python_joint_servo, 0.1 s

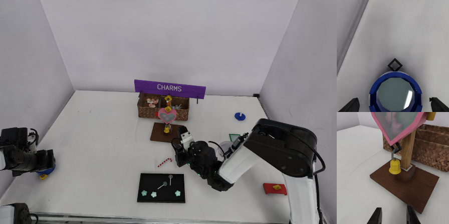R joints 53 119 41 61 21 6, 333 -51 72, 82 51 -27, 53 -85 0, 27. L joints 16 66 23 -17 -1 -3, 244 474 43, 48 17 -86, 32 -95 0, 83. Camera -163 -11 691, 75 0 -67, 2 -100 2
right.servo_j([0.932, 2.070, 0.716, 1.056, 0.360, 0.107])
right.gripper.move(0.027)
left.servo_j([0.272, 1.146, 0.401, -0.295, -0.023, -0.054])
left.gripper.move(0.083)

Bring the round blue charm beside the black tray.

left.servo_j([0.272, 1.212, 0.357, -0.195, -0.020, -0.060])
left.gripper.move(0.084)
